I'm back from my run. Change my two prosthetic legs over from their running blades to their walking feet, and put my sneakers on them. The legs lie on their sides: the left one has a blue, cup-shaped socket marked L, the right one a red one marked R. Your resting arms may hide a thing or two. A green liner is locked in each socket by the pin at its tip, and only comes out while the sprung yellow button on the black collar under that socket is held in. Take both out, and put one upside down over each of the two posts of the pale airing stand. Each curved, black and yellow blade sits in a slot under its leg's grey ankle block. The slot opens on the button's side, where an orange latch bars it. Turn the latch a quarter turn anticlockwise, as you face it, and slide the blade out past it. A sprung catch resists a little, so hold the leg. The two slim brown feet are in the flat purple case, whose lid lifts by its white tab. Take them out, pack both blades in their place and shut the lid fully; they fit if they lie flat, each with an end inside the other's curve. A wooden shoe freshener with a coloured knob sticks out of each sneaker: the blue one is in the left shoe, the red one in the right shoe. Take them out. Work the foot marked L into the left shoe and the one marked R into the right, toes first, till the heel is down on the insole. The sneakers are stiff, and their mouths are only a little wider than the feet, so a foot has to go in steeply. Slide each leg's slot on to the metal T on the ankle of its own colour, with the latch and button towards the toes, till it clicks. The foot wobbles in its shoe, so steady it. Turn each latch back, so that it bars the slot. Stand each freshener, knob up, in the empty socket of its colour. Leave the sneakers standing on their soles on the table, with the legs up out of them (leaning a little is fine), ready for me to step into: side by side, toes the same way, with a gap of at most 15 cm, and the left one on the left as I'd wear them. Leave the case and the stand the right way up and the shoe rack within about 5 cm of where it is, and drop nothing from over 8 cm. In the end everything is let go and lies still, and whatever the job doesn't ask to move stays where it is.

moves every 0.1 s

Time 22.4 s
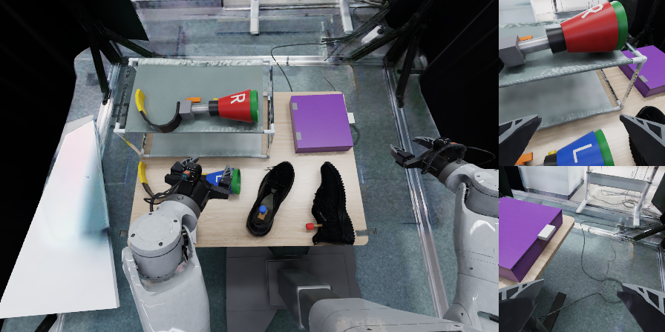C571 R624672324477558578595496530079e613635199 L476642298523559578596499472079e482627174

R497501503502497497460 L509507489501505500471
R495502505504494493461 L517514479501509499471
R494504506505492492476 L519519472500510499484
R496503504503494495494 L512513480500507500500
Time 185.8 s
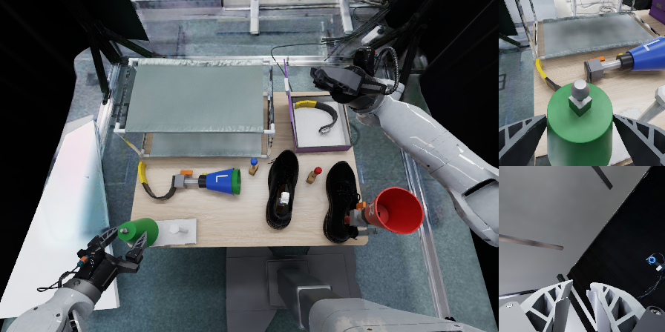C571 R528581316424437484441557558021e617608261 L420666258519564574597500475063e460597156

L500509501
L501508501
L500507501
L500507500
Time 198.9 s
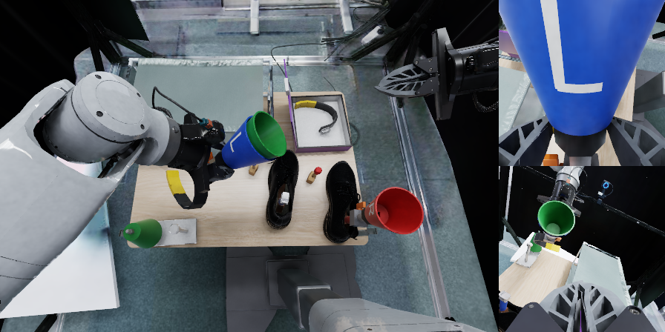C571 R558591316405531501488461591000e654589247 L491616289554583513522502402045e429548207

R491495502511495496500 L527473490508504491490
R494497502507496498500 L516482493505502494490
R494497502507496497500 L517484493505503494490
R492498503510496495500 L524480493508505493490
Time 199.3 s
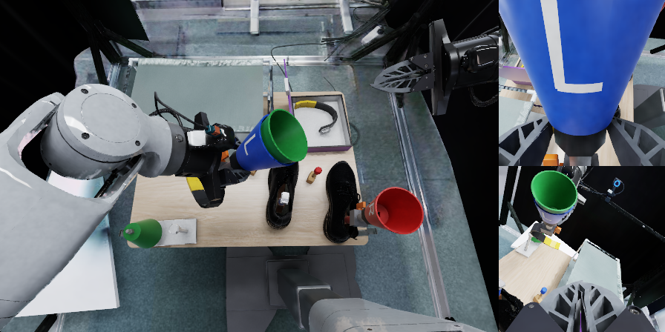C571 R555590317407536499481451585000e651588250 L499608286563575518518508402045e431545201

R490496502511495495500 L528477491509506492490
R490496502511494494500 L530478492509506493490
R491495503512494493500 L531480493510507493490
R492495502511495495500 L527482494509507494490
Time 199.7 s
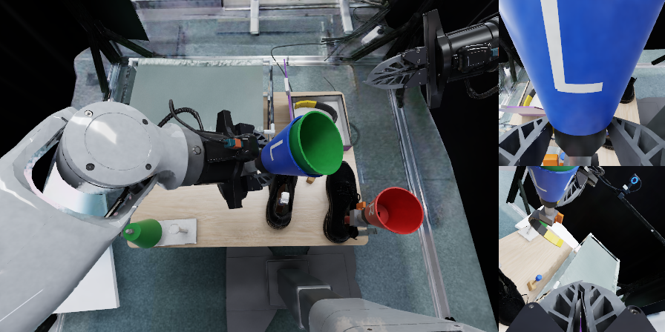C571 R552589318410544499470440574000e648585255 L511599283572566521511519403045e431545199

R491496502512494494500 L527484496510509495490
R489497503513493492500 L533483498512511495490
R491495502509495495500 L526486499509508496490
R491495502510495494500 L526487501509510497490
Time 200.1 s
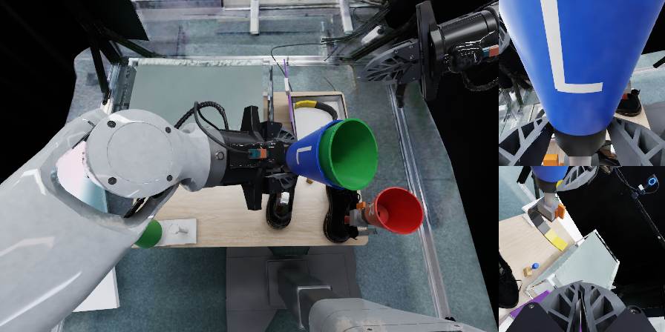C571 R549588319415553500459433562000e645582259 L521595283578559520500532405045e430553203

R490497504514493491500e493483511 L531486505512513498490
R487494503516491490500e492479512 L533485509513515498490
R489495504516492489500 L531485512513516498490
R488494504515492490500 L531483516513516498490e523557558
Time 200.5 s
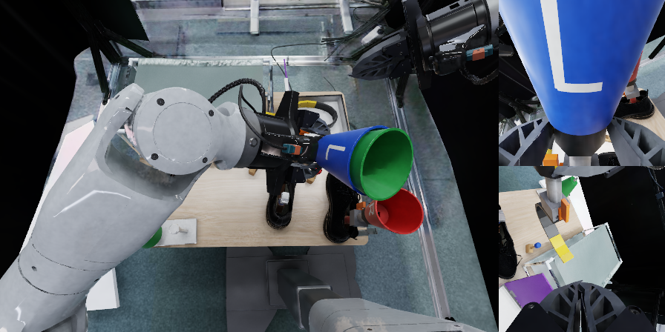C571 R545587321424564504443429541000e642576263 L533592286581557512480548414045e432583222

R488494503515492490500 L527488518512515502490e524527554
R493496502509495494500 L523493520511516504490
R496498499502498498500e501487501 L521494522510516505490
Re505487498 L517496523508514506490
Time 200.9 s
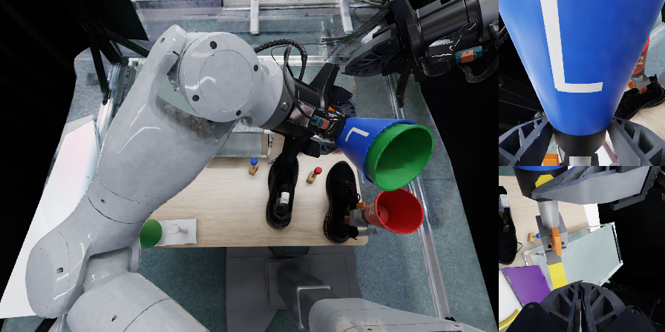C571 R542585321428569506436430531000e640572265 L542591294579562503458557429045e442589242

R502500502 L514496520507511505490e517486533
L511496517506509504490e510481524
L505497510503505503490
L504498507502504503490
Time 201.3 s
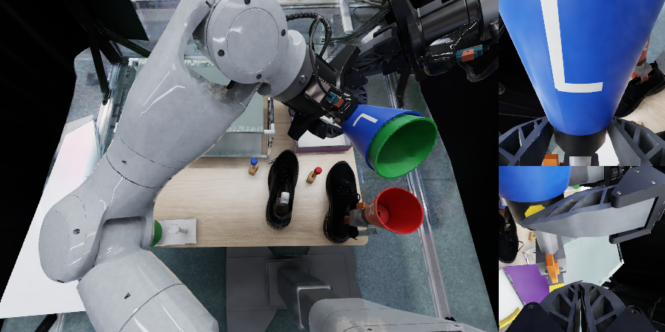C571 R542585322428569506436430531000e640570265 L546591300575566498447558438045e447585252

Re504492498 L505498508503505503490
Re504491498 L506497508503505502490e502482509
R502500501 L505497507503504501490e498479505
L501499507503502502490
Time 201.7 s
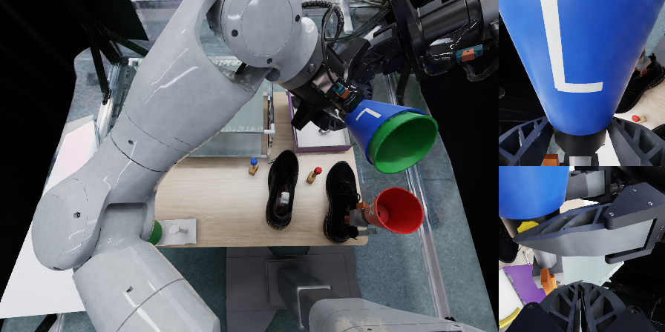C571 R542585322428569506435430531000e641568265 L547591303573568496442559444045e449580255

L502498506502502502490
L503498505502503501490
L504497505502503501490e501485505
L503498504501502501490e499482503
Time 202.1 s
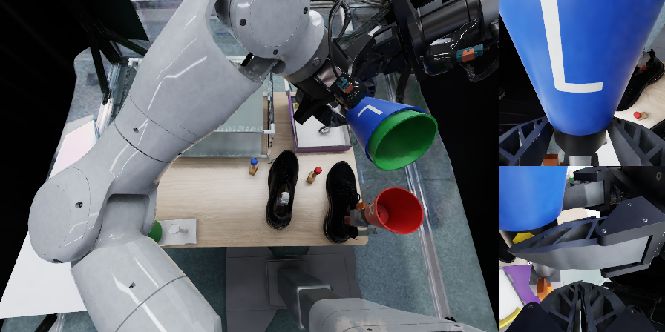C571 R542585322428569506435430531000e641567265 L549591304571570495438559447045e450577257

Re503494498 L500497503
Re503494498 L499498502
L500497501
L500497501
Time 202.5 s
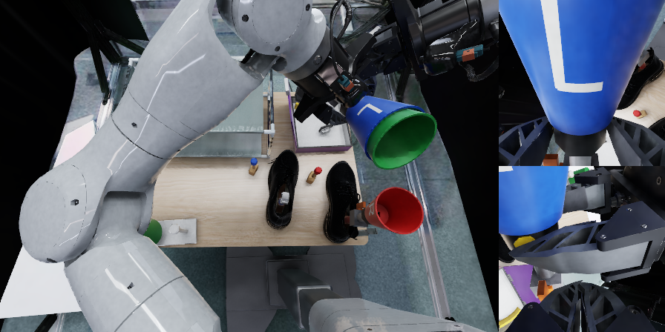C571 R542585322428569506435430531000e642566264 L549591305571571495438558447045e450575257

L500497501
L500497501
L500497501
L500497500
L500498500
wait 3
R506507497
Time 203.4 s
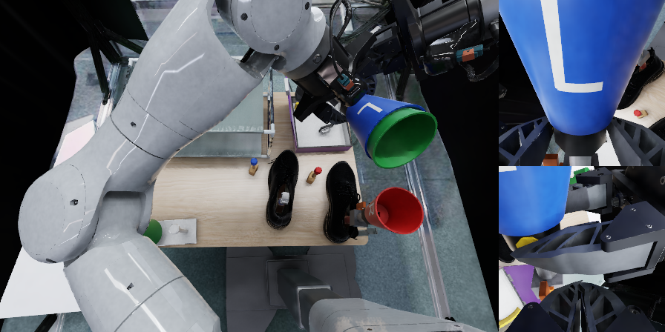C571 R543585321428569506435430531000e642566264 L549591305571570495438558447045e450575257

R512514494498500500500
R514515494
R511511494
R510509495
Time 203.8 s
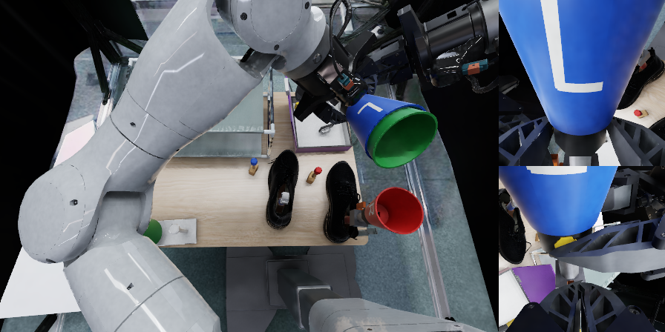C571 R548590319428569505436431532000e646568261 L549591305571570495438559448045e450575257

R510510496
R510512499
R510513501
R507512503
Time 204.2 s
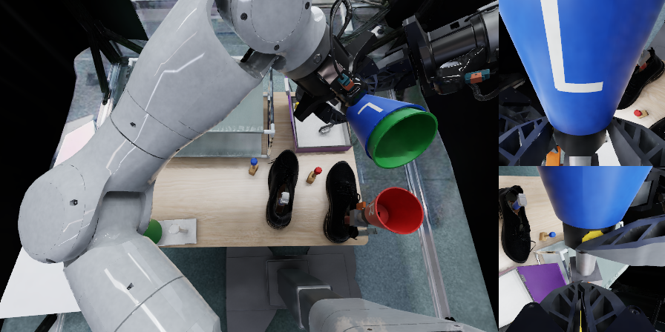C571 R551593319428569505436430532000e648570259 L549591305571570495438559448045e450575257

R504512505
R503511507
R502511507
R500507504
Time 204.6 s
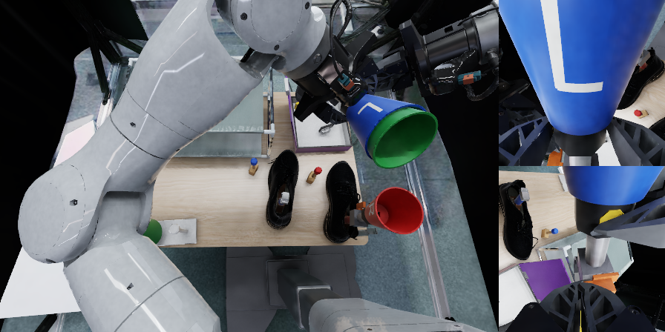C571 R552597322428569505436430532000e649571258 L549591305571570495438559448045e450575257

R500504501
R506503497500501504500
R513504493500503509500
R517510497500505514500
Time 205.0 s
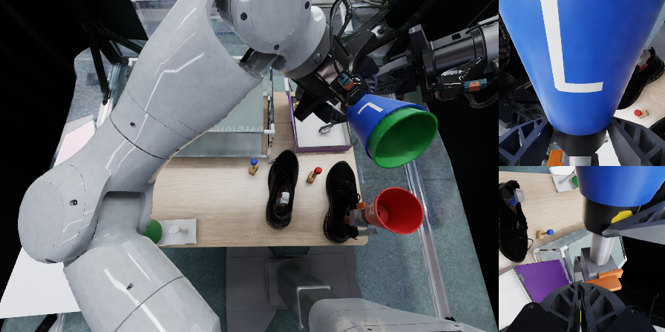C571 R555597321421561508444424533000e652573254 L549590305571570495438559448045e450575257

R515516501500506517500
R506521501499507517524
R495521500499506518524
R488520498499505518516
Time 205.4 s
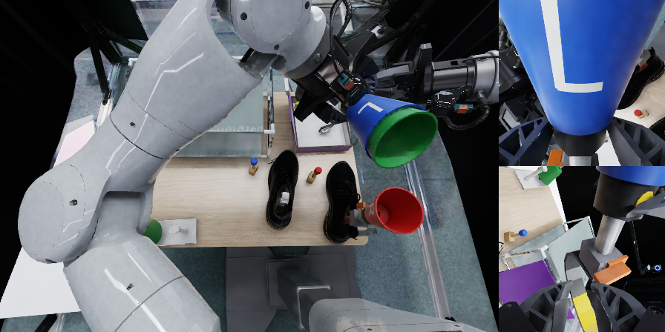C571 R556603322409538517470411535022e658581245 L549590305571570495438559448045e450575257

R488521499498506517500
R487520499499506518500
R487520499499505518500
R486520499499505518500
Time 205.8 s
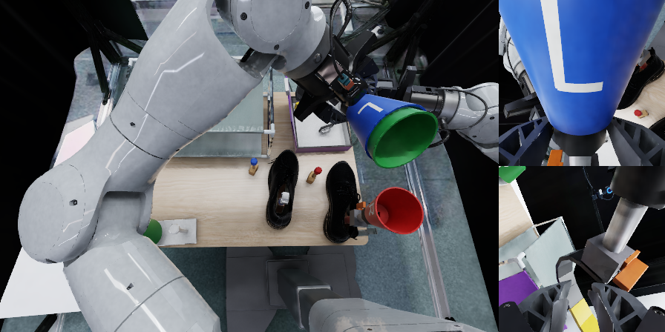C571 R551609323404512525498407536023e657590241 L549590305571570495438559448045e450575257

R486520500499506518500
R486520500498505519500e483536494
R486520500499505519500e479538494
R486520501499506519500
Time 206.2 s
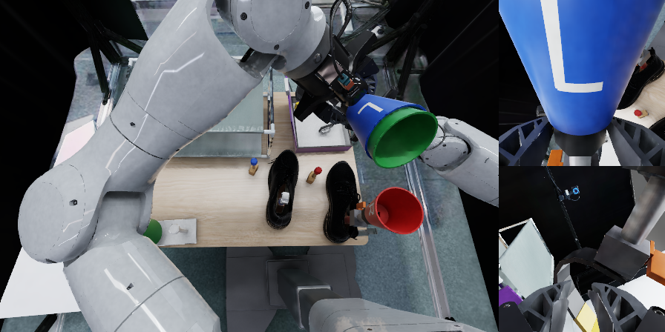C571 R545615324407485533527410534023e650603240 L549590305571570495438559448045e450575257

R486520501498506518500
R487518501498506517500
R489515500499505514500
R490513500499503511500
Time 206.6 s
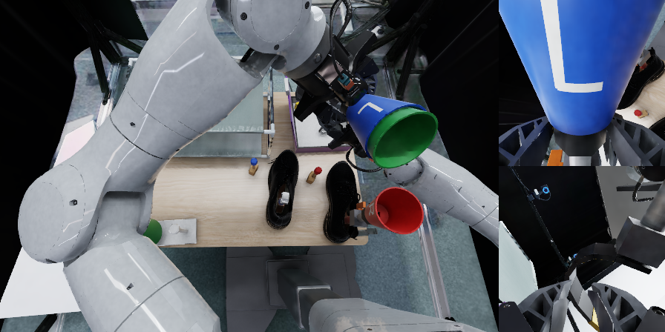C571 R541620325415465540549419531023e640615239 L549590305571570495438559448045e450575257

R494508501499502506500
R495506501500502505500
R496505502500502506500
R494507500499502507500
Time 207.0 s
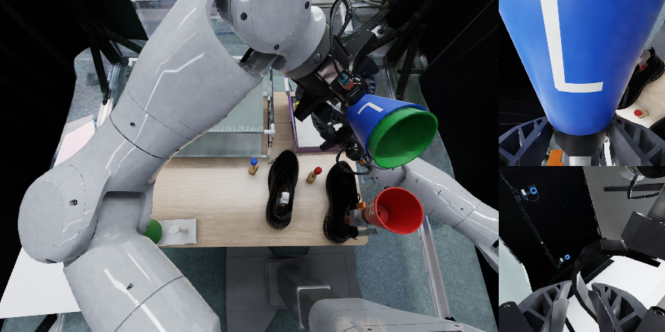C571 R539622325420457542557423530023e634619239 L549590305571570495438559448045e450575257

R495506500500502506500
R495507500500502506500
R496506501500502506500
R496504500499501504500
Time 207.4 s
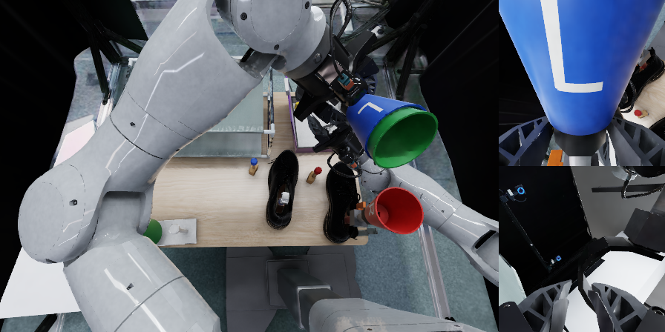C571 R538625326425451544564428528023e629622238 L549590305571570495438559448045e450575257

R498502501
hold
hold
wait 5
R492494505
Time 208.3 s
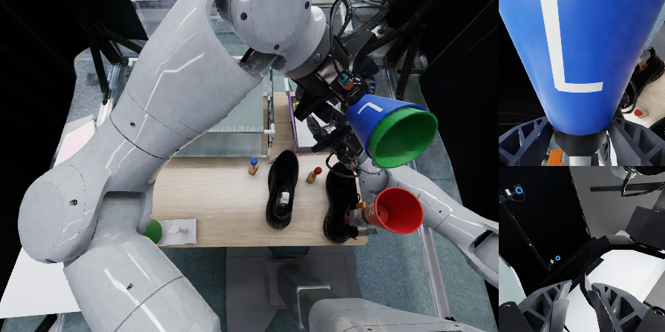C571 R537625326425450545564429528023e627622239 L549590305571570495438559448045e450575257

R485488510501500500500
R481484511
R483486511
R490492506501500500476
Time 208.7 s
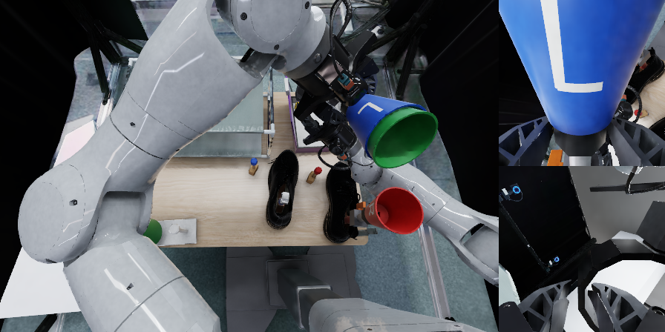C571 R531620330426450544565429528017e624622242 L549590305571570495438559448045e450575257

R497497503501500500476
R500500501501500499490
R500500501500500499494
R500500501500500500494
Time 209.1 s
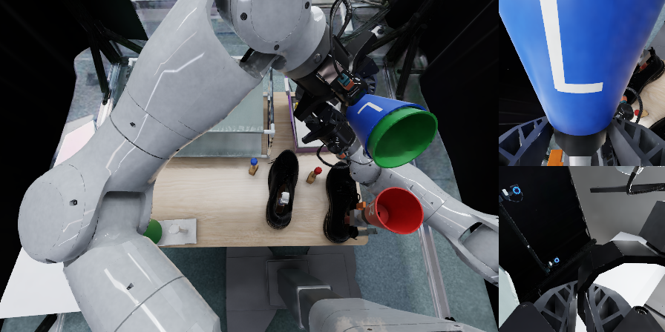C571 R530620330425450543564429528006e623622243 L549591305571570495438559448045e450575257

R501499501500500500494
hold
hold
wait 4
R501499501499500500494
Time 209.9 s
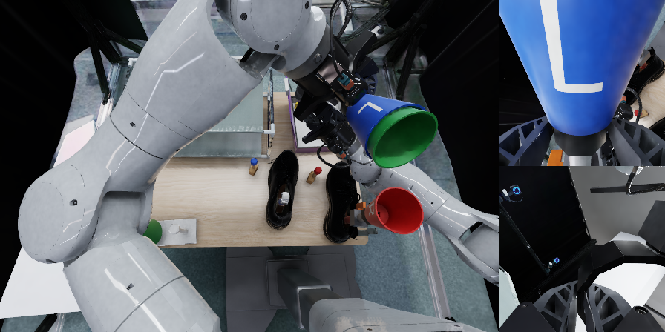C571 R530619330425450543564429528006e623622243 L549591305571570495438559448045e450575257

R501498502498499501494
R502497503497499502494
R503496504496499503494
R505494505498500502494
